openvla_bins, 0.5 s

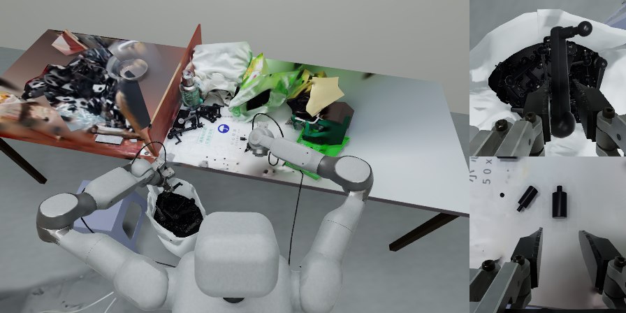R 102 -29 1334, 3 14 99, 99 10 -4, 35. L -312 160 1374, 19 37 91, 73 57 -38, 20. Camera 1173, 2 -56 -83

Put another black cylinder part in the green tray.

129 128 128 128 128 128 90 128 126 127 129 128 130 127
